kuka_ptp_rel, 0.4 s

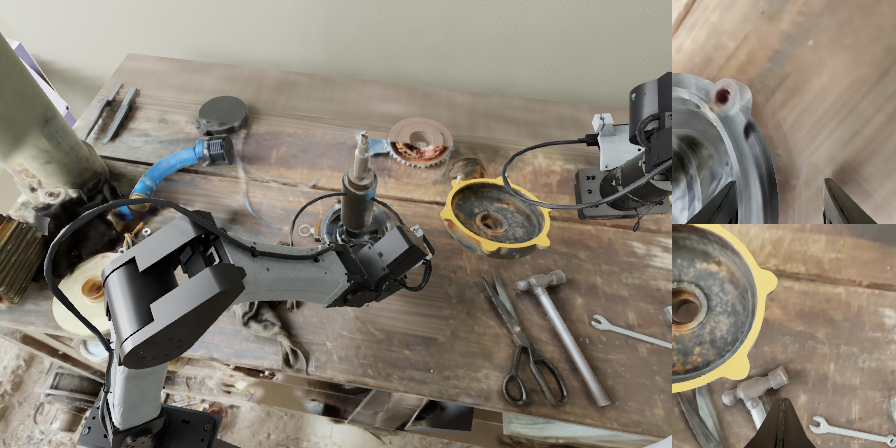R joints 3 98 97 -66 8 -7, 399 -318 213, 41 -12 -91, 10 -98 18, 0. L joints -51 116 69 -7 -24 8, 353 -19 26, 65 -16 -74, -63 -66 -41, 42. Camera -21 8 709, 54 10 -84, 17 -98 0

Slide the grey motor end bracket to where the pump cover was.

L: PTP_REL {A1 0.35, A2 -0.07, A3 0.11, A4 -0.07, A5 -0.09, A6 -0.04}
L: GRIP(0.0)
